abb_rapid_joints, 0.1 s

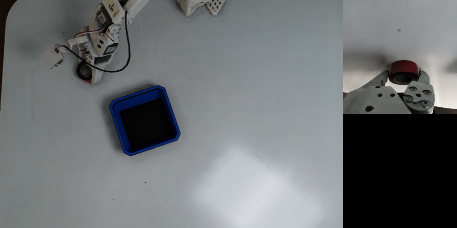R joints 64 16 25 17 93, 127 -244 12, 23 -49 -84, 89 45 -1, 43. Camera 346 -73 679, -17 -1 -99, 6 100 -2
MoveAbsJ [64.1,16.2,25.2,16.7,93.5], vmax, fine, tool0;
g_MoveTo 43.4;

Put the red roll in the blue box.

MoveAbsJ [63.3,15.9,26.0,15.8,93.6], vmax, fine, tool0;
g_MoveTo 0.0;
